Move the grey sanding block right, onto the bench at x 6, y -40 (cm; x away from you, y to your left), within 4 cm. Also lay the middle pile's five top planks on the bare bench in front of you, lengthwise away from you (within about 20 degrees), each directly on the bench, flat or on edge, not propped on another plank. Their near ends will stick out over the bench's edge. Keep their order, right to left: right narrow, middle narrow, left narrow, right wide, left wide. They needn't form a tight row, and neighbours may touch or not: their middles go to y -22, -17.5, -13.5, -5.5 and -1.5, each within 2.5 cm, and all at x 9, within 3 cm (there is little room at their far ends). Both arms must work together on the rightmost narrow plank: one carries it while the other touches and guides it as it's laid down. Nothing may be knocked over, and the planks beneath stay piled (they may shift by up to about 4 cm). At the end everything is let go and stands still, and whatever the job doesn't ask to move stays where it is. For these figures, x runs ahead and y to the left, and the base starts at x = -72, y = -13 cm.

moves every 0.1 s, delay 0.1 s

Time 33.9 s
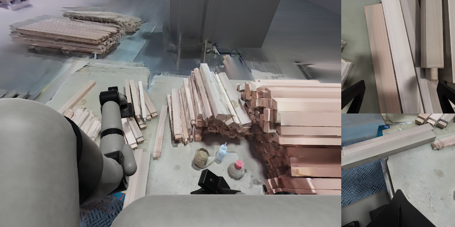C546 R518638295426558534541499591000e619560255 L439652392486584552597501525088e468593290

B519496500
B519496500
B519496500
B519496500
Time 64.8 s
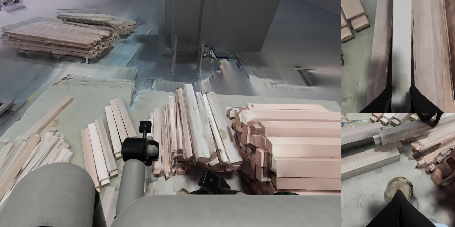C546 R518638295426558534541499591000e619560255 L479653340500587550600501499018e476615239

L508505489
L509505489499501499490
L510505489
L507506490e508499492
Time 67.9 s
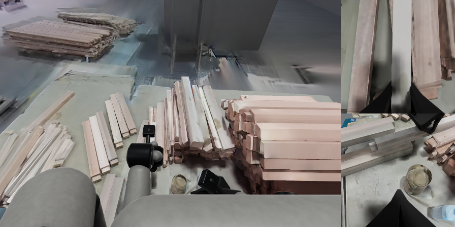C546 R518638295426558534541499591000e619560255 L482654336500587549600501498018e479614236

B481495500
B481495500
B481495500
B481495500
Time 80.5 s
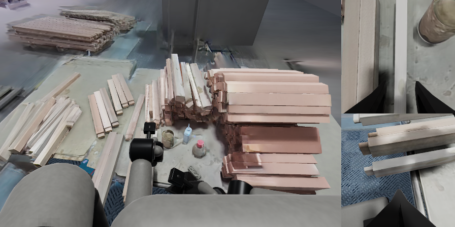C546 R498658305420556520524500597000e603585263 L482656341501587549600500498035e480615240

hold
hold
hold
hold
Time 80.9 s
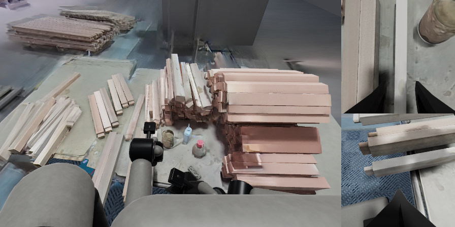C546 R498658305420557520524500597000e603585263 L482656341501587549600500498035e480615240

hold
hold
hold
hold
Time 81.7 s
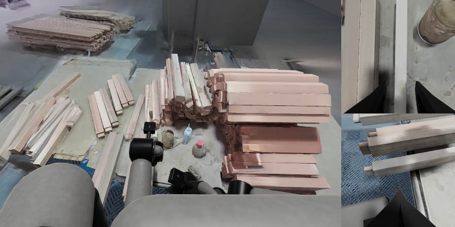C546 R498658305420557520524500597000e603585263 L482656341501587549600500498035e480615240

done
